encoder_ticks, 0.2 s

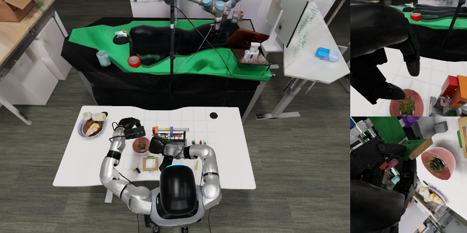R joints -80 -20 102 11 -32 21 -6, 335 83 140, 51 -8 -86, 11 99 -3, 5, tips -8 82 124, 3 96 123, -44 50 62. L joints -55 61 -42 18 -3 11 -23, 384 182 239, -6 -38 -92, -92 37 -9, 30, tips -15 -67 126, -15 -108 125, -52 -47 58. Camera -146 11 1138, 57 -3 -82, -7 -100 -1
1136,1825,3207,2169,1680,2286,1981,5,-8,82,124,3,96,123,-44,50,62,1422,2742,1565,2255,2013,2179,1784,30,-15,-67,126,-15,-108,125,-52,-47,58

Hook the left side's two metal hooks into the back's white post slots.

1147,1835,3212,2187,1679,2284,1972,0,-8,82,124,2,97,123,-44,50,62,1422,2742,1565,2255,2013,2179,1784,34,-15,-68,126,-14,-108,125,-52,-47,58
